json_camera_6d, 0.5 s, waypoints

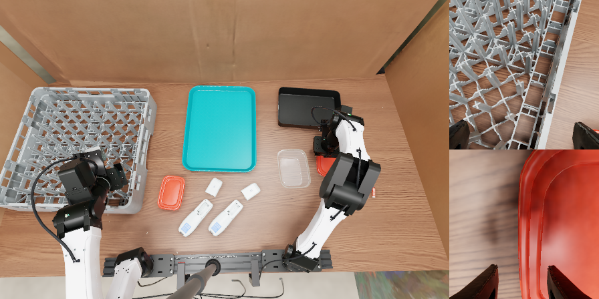R 383 20 969, 3 40 91, 99 13 -9, 31. L -359 63 751, -18 -33 93, 96 -25 10, 71. Camera 945, -1 -37 -93
{"right": {"position": [0.383, 0.020, 0.969], "rotation": [0.155, -0.905, 0.395, 0.988, 0.132, -0.085], "gripper": 0.031}, "left": {"position": [-0.359, 0.063, 0.751], "rotation": [-0.199, -0.911, -0.360, 0.964, -0.249, 0.098], "gripper": 0.071}}

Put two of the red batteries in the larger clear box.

{"right": {"position": [0.415, 0.049, 0.895], "rotation": [0.207, -0.917, 0.340, 0.978, 0.181, -0.107], "gripper": 0.042}, "left": {"position": [-0.358, 0.063, 0.751], "rotation": [-0.199, -0.912, -0.360, 0.964, -0.249, 0.098], "gripper": 0.072}}
